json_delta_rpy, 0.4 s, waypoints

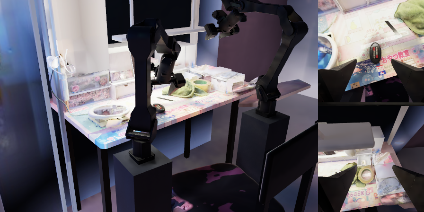R 356 -313 277, 76 -1 -65, -1 -100 1, 86. L 256 72 89, 43 -7 -90, -20 -98 -2, 86. Camera -685 696 508, 77 -51 -39, -55 -83 0

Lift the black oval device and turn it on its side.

{"right": {"position": {"x": 0.1, "y": -0.3, "z": 0.5}, "rotation": {"roll": 0.0, "pitch": -0.1, "yaw": -0.1}}, "left": {"position": {"x": -2.3, "y": -9.7, "z": -10.1}, "rotation": {"roll": 0.0, "pitch": -0.3, "yaw": -1.9}}}
